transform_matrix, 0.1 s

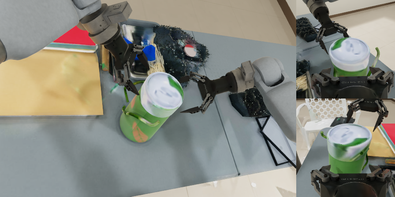R 440 -241 193, -2 82 -58, 100 2 0, 101. L 472 -113 238, -41 -71 -58, -87 50 0, 102. Camera 145 196 811, 39 -44 -81, -19 -90 40
right matrix: -0.012 1.000 -0.021 0.440 0.577 0.024 0.816 -0.241 0.816 -0.003 -0.578 0.193; gripper: 0.101
left matrix: -0.291 -0.865 -0.408 0.472 -0.496 0.501 -0.709 -0.113 0.818 -0.004 -0.576 0.238; gripper: 0.102

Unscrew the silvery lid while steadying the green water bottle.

right matrix: -0.018 0.999 -0.028 0.440 0.575 0.033 0.817 -0.218 0.818 -0.001 -0.576 0.190; gripper: 0.102
left matrix: -0.283 -0.867 -0.409 0.464 -0.494 0.498 -0.713 -0.123 0.822 0.000 -0.570 0.235
